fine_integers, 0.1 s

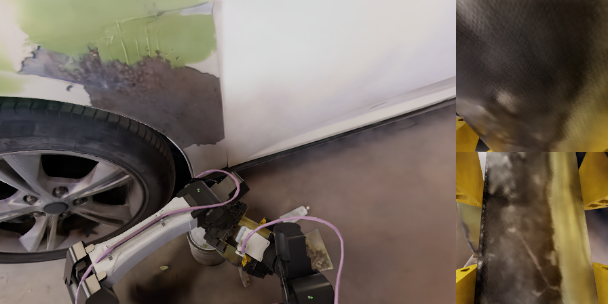R 189 -159 215, 64 33 -70, 75 -47 46, 90. L 229 -97 207, 10 -35 -93, 81 -51 27, 88. Camera -43 -56 872, 65 -4 -76, -2 -100 3
18876,-15948,21458,23400,15611,11852,8971,22889,-9744,20709,24557,13014,-1125,8776

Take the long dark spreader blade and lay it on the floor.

18630,-16010,21168,23713,15557,11651,7485,22887,-9824,20805,24493,12845,-1081,7488
